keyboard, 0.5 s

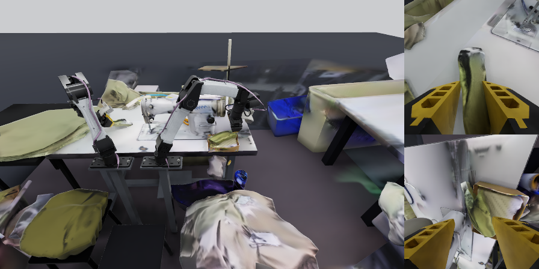R 174 588 854, -5 95 31, 13 32 -94, 62. L -580 655 986, 55 68 48, 61 7 -79, 35. Camera 712, 0 61 79, 100 0 0

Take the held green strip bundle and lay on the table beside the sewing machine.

R> d29 f10 w18 k4 q2 l4 x1 L> a18 f19 w26 q5 l4 x11
